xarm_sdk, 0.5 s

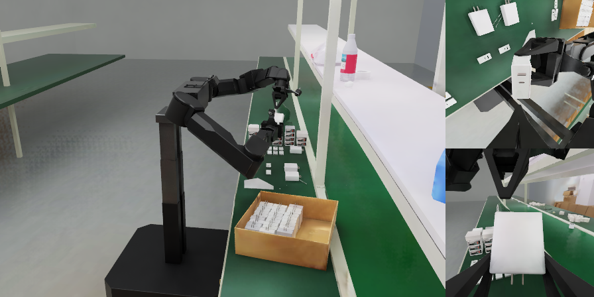R 499 120 227, 24 97 7, 97 -24 -1, 53. L 496 182 298, -16 -58 -80, -19 -77 61, 0. Base. Camera 527 -1834 807, -14 93 -34, 99 15 0
right.set_servo_cartesian([499.2, 120.1, 227.1, -6.9, -85.7, -97.0])
right.set_gripper_position(453)
left.set_servo_cartesian([496.1, 181.8, 297.7, 142.7, 0.9, -14.4])
left.set_gripper_position(0)
base.move(0.0, 0.0, 0.0)

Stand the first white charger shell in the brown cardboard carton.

right.set_servo_cartesian([499.2, 120.1, 227.1, -6.3, -85.7, -97.4])
right.set_gripper_position(105)
left.set_servo_cartesian([488.3, 185.7, 306.2, 142.4, 0.5, -14.4])
